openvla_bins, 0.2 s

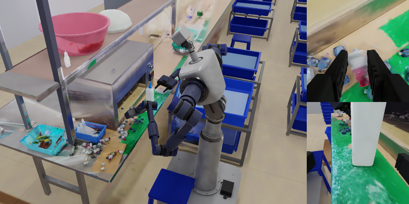R 56 -107 2375, -61 62 -50, -78 -36 51, 82. L -164 104 2131, -36 31 88, 84 -31 45, 18. Base. Camera 1354, 0 -83 -56

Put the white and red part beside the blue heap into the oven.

128 128 128 128 128 128 255 144 99 141 133 96 109 39 128 128 128
